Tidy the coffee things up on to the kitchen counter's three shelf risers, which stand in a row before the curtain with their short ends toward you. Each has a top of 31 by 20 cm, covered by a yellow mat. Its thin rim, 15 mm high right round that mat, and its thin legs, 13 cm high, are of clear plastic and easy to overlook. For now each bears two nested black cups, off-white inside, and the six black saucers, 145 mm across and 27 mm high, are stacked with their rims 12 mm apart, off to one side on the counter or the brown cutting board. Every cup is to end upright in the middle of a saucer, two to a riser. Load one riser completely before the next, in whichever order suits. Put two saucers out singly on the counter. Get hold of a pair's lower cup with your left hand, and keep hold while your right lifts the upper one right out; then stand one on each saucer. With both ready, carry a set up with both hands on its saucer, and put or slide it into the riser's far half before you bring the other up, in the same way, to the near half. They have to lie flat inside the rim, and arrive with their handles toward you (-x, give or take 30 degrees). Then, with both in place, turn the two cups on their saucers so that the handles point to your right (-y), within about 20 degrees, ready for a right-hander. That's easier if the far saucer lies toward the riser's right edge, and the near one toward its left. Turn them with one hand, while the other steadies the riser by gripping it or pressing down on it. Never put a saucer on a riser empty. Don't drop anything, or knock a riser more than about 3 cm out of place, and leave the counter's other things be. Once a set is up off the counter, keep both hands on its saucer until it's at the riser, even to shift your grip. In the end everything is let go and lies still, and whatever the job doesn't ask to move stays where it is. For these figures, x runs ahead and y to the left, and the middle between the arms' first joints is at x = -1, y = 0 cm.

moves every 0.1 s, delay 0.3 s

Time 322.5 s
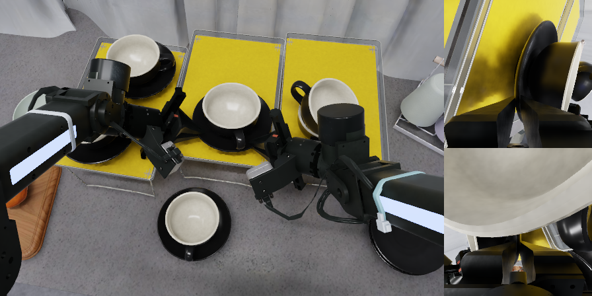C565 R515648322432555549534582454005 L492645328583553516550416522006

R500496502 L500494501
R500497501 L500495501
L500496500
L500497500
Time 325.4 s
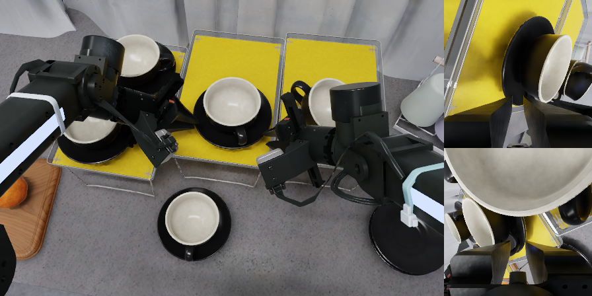C565 R522640320443569545533570437024 L489638328577562515559422523013

R488505488476540507515 L479531456496489507500
R488505490479541507522 L482531456498489507505
R488505490481542507516 L483532456498489506500
R488506491485543508516 L484534457498489505500
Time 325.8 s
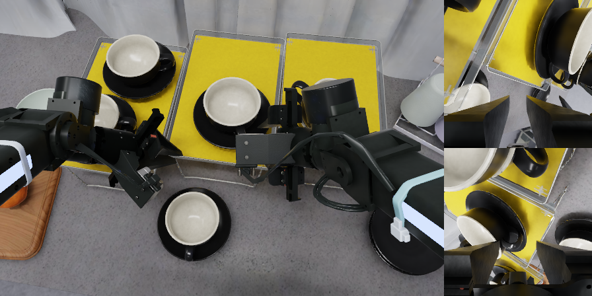C565 R518638317457578546495549413052 L482642312574565520557425532020

R487508491487543508509 L484536458498489505500
R487508492490543509500 L485537460499489504500
R488507492492544510500 L485538462499489504500
R489507493496544511500 L486539466499489504500
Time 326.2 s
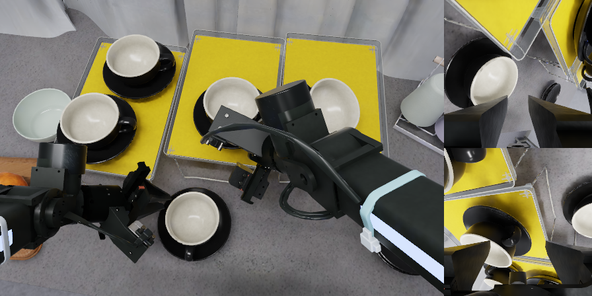C565 R513637315473583549448531420075 L476651294570566528554426539024

R490507494499544511500 L488539470500489503500
R491510497502543512500 L491537479499490503500
R492512500504542513500 L494533487499490503500
R496518505505536511500 L498529496500492504500
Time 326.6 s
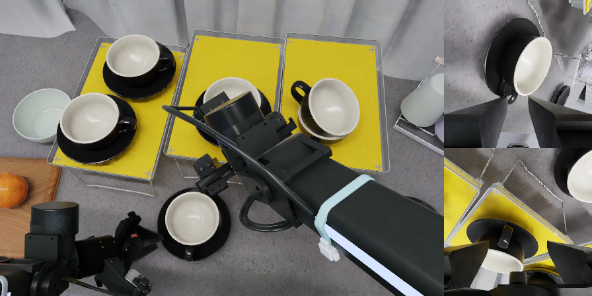C565 R507637313489583554411516456078 L472663280567565535550425544024

R498521509506530510500 L500527500499494504500
R502523511504518505500 L501523504499496504500
R502523512503508501500 L501522503497496504500
R501515507501503499500 L499517499497497504500
